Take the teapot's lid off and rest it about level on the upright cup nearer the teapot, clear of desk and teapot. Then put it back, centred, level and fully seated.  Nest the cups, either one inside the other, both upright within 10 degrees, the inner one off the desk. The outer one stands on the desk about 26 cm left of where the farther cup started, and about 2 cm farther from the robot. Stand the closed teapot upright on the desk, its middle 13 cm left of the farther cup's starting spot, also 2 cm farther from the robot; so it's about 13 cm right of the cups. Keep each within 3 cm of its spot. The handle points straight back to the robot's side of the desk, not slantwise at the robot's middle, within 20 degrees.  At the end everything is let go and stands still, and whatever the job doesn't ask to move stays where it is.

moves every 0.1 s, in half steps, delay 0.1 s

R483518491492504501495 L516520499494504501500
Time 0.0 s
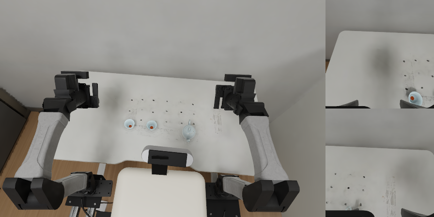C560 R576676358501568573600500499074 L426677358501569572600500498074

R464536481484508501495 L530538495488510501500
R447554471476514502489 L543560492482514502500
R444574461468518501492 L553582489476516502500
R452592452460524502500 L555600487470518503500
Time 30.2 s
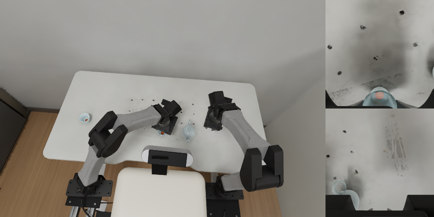C560 R567712342510594532595500468025 L509733346511595530591502459053

L502498498500500498491
L502498498500500498491
L502474498
L502452498
R489500507494498501505 L484426501
R477502512488494503505 L468402505
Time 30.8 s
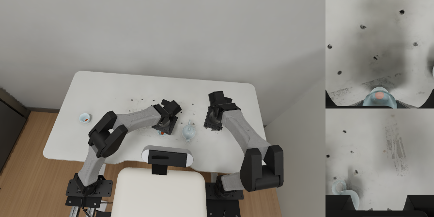C560 R567712342510594532595500468026 L508733345511595529591502459053

R471506517484494503500 L465388511
R455518516476490504507 L445402519506500495490
R447522513468488505507 L432428520
R439522515466486507500 L413456514
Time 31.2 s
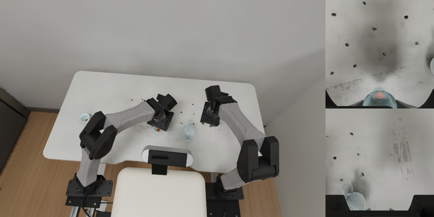C560 R563711347508596528596500472035 L502721347512595530592501460053

R458518504474490506500 L432476504
R460518498472492504507 L436482506
R456518498468490503508 L439480509
R443522513464486503500 L423476511504506498490
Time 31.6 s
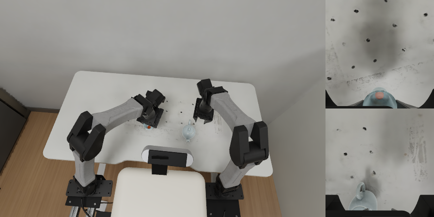C560 R556712352504598518597500478043 L489720348510595528592502461053

R456522504472490502500 L445472515506504497490
R467520491472492502500 L446472521508504495490
R476516484474494500500 L441476519508506495490
R471516495474492500500 L425480515504506498490
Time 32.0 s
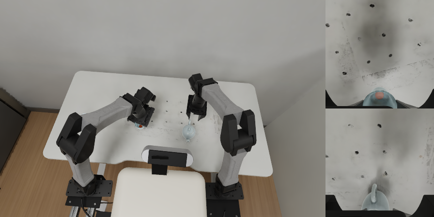C560 R548713356502600508598500483044 L478719349510595528592501461053

R477520492480494500500 L443478515504504498490
R487520485482494500500 L443478519506504497490
R498518480486496499500 L439478515506506497490
R501516486490498499500 L425480513506506497490
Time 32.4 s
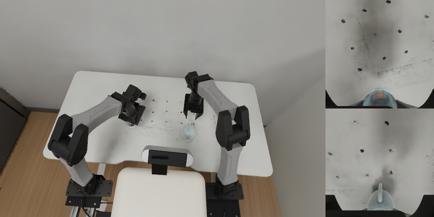C560 R545713356501600502599500485044 L467719351511596527592501461053

R499516490492498499500 L443478513506504497490
R499516492492498499500 L441478515506506497490
R499516492492498499500 L439480515506508497490
R499512494 L427482514506508497490
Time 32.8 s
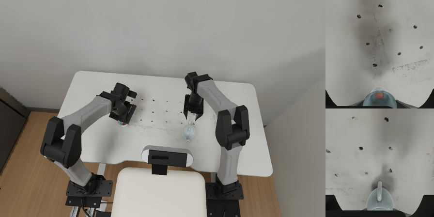C560 R545714355501600499599499485044 L456718353511596527592500462053

R498504498 L441482511506506499490
L443480513506506499490
L439480515506508499490
L425480515504508498490
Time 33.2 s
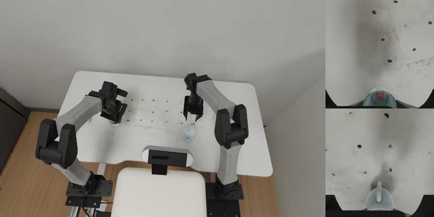C560 R545715355501600497599498486044 L445718354512595527592500461053

L439482511504504500490
L441482509504506500490
L440482507504508500490
L426480509502508500490
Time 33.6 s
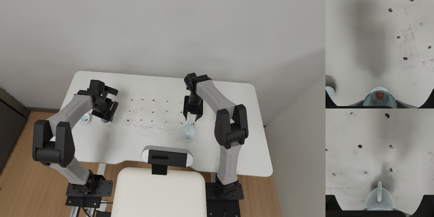C560 R545715355501600497599498486044 L434718356513595528592499462053

L438482507
L439480509502506502490
L437480516502508500490
L426480521502508500490
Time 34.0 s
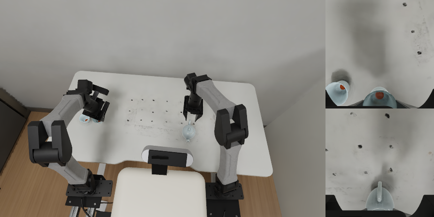C560 R545715355501600497599498486044 L423718356513595529592499462053

L439484517
L443488513500506500490
L449488511498508500490
L447488515500508498490
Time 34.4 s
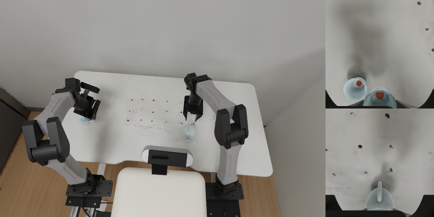C560 R545715355501600497599498486044 L413717358513595530592499462053

L445486515
L459486510
L471486509
L477488508
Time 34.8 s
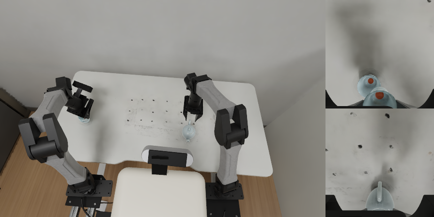C560 R545715355501600497599498486044 L404717360514594530592499461053

L479490508
L479490508
L481488508
L481488510
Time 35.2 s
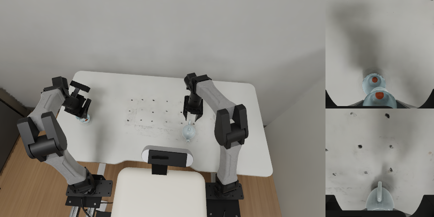C560 R545715355501600497599498486044 L401717360514594530591499460053

L479488510
L485488507
L490488505
L494488505
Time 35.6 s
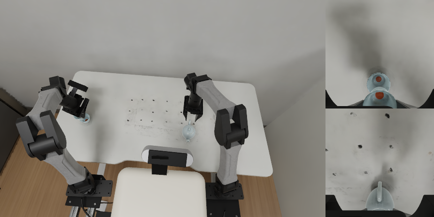C560 R545715355501600497599498486044 L399717361514594530591499459053

L497488506
L497488506
L497490506
L498496500
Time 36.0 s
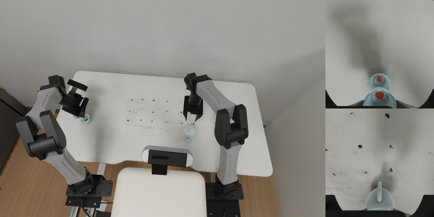C560 R545715355501600497599498486044 L399716361515594530591499459053

hold
hold
hold
hold
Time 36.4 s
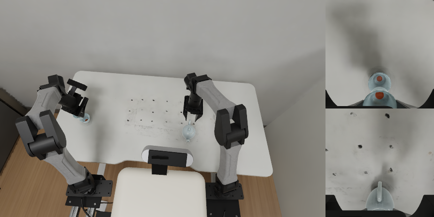C560 R545715355501600497599498486044 L398716361515594529591498459053

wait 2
R498522498
R498544496
R497566494
R499580492
R498580498 L503516508
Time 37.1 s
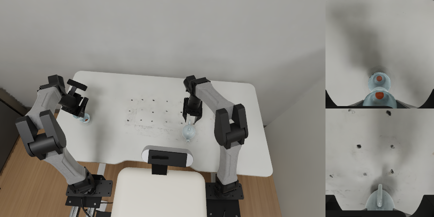C560 R545720354501600497599498486044 L398716361515595529591498459053

R498582504 L505534514
R498562504 L508550519
R498542504 L510560517
R498524502 L511548509
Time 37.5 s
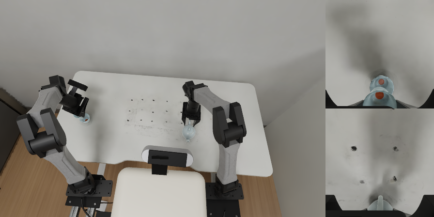C560 R545729354501600497599498487044 L398719363515594529591499459053

R500518498 L510528505
R501518494 L508512505
R501518492 L506508503
R501516492 L508508499
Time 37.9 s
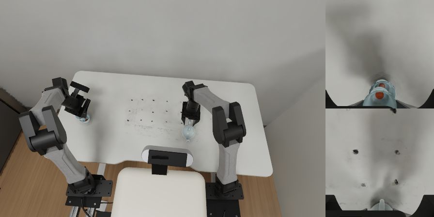C560 R544729355501600499599499487044 L398723364515594529591498459053

R501512492 L510508497
R502508496498500498460 L508508495
R502502498500500500460 L506504495
R500500500500500500470
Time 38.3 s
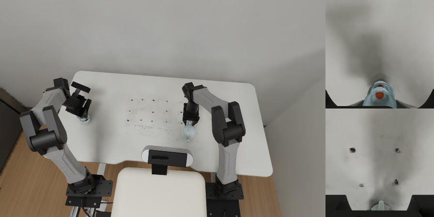C560 R545731354501600497599498486030 L399724364515594530591498459053

R500500498500500500491
R500500498500500500493
R500500498500500500493
R502500498500500500493
R500486498500494500493 L500504500
R500474498500488500493 L500508500
R500464498500472500493 L500512500
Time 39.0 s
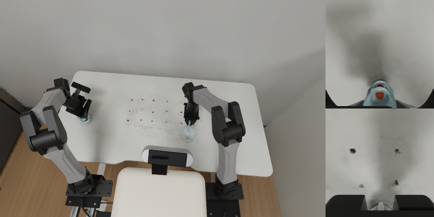C560 R545731354501600498599498487008 L399725364515594529591498459053

R498456500500458500493 L500516500
R490452501500448500493 L498512502
R484454501502442502493 L498508502
R476462496500440500493 L498506504500500500521
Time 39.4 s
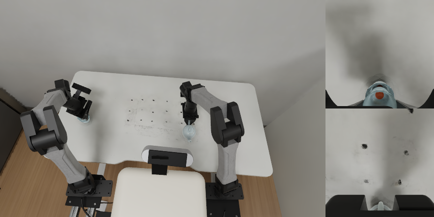C560 R543729354501600498600499504008 L399726364515594529591498459053

R469470491500440500493 L500506502498500500521
R467472491498440500493 L500506502498500500516
R467476493498442500493 L500506500
R469480495498442498493 L495480492
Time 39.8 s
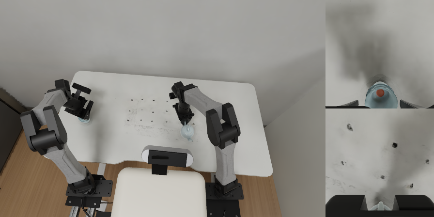C560 R537727352501600499594499533008 L399726364514594529591499459074

R469482495498442498493 L491452485
R469480495498442498493 L488426477
R468480497500442500493 L484402475
R470480497500442500493 L484412483506500501500
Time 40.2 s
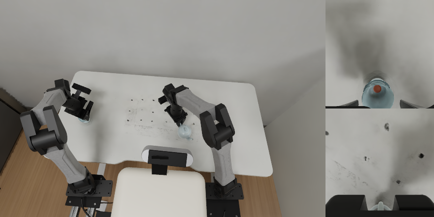C560 R530727351502600499581499558008 L400724361515595526591496459074

R470480497500442500493 L487434489506500501500
R468480499500442498493 L495464490
R466480499500442498493 L497478490
R466480499500442498493 L495478494
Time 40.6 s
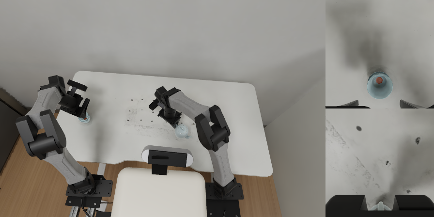C560 R524727349501600499562500578008 L398717360514595528592498460074

R468480499500442498493 L496478496
R468482499498442498493 L496478500
R470484501500442498493 L496480504506502501500
R476492502500442500493 L499484506506502501500
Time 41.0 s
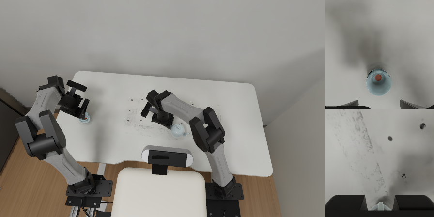C560 R518727348501600499538500593008 L398716359515595527591497460074

R484496503500440500493 L500492504
R493502507500446500493
R503506506500454498493
R505508506502462498493
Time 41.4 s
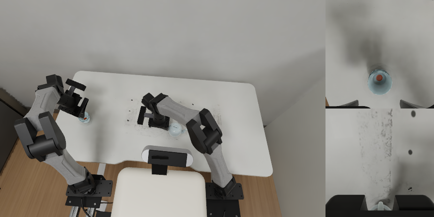C560 R514728347501600498512502599008 L398714360514595529591499459074

R503506508502472498493
R501506510504480500493
R499504512504486500493
R499504512504490500493
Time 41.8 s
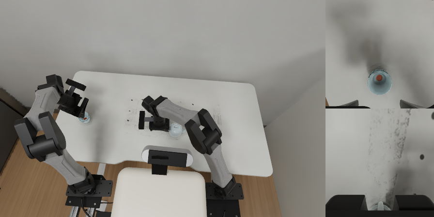C560 R515731346502600497500503600008 L398714360514595529591499459074

R501500514504494500493
R501500514504494500493
R501500514504496500493
R501500514504496500493
R501500514504496500493
R499500512504496500493
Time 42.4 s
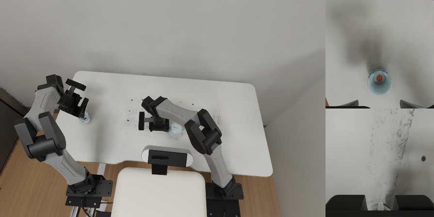C560 R515731346502600497498503600008 L398714360514595529591499459074

R499500510
R499500510
R499500508
R499500506
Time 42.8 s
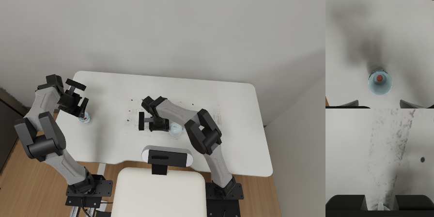C560 R515731347502600498496502600008 L398714360514594529591499459074

hold
hold
hold
hold
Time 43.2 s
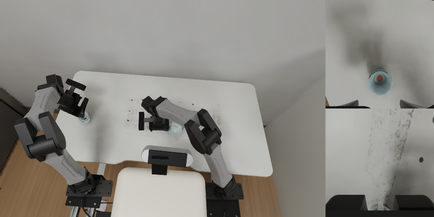C560 R515731347503600499496501600008 L398714360514594529591499459074

hold
hold
R500498498500500502535
R500500498500500502535
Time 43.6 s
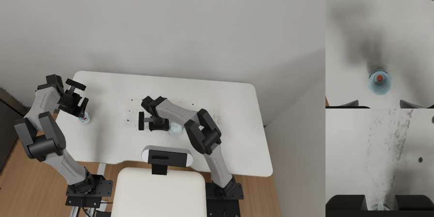C560 R515731347503600499496501600010 L398714360514594529591499459074

R500500498500500502530
R503498494498500500509
R505498492
R505498492
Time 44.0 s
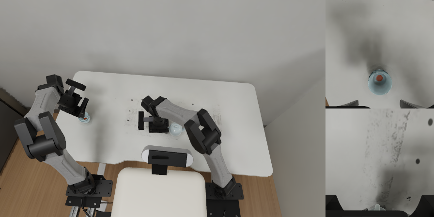C560 R514731348502600500496500600042 L398714360514595529591499459074

R505498492
R503498492
R503474494 L524500498502506498500
R502448496 L550498496504514498500
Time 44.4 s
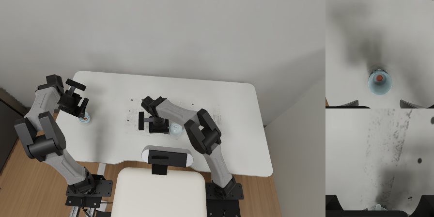C560 R515732348502600499496501600042 L398714360514595529591499459074

R500420498 L574496493508520495494
R494396505 L594484498512526495494
R493384507505500506500 L599478503516528495500
R496406502504500504500 L569480508514520497500
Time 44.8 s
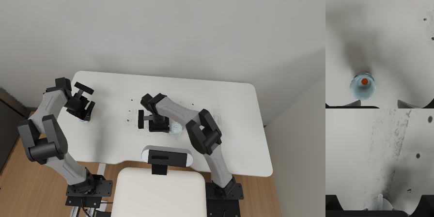C560 R515724347504600498496502600042 L409716357519594527587497450067

R516414497 L567484506514520495500
R533422491 L573488504514520495500
R545416490 L588488498513524493500
R536424499 L574486501511520493500
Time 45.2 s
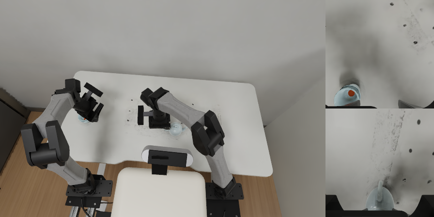C560 R516715347504600497496503600042 L419715356524593529580498440068

R548440500505502506500 L573484504511520493493
R562458499505500506500 L575484503511520493493
R582470493 L588486498511522491500
R562478499 L574486497509518491500
